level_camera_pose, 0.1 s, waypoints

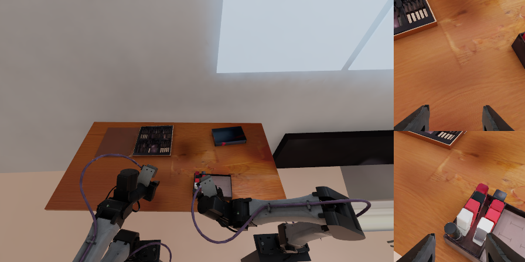R 23 716 303, -40 53 75, 88 -2 48, 37. L -191 710 338, 29 66 69, 92 0 -39, 40. Camera 884, 0 75 67, 100 0 0
R506679326460553575588498548037 L452678334529566569592500461040

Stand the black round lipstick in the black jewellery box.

R505679326459552575587500548037 L452678335529567569592500461040
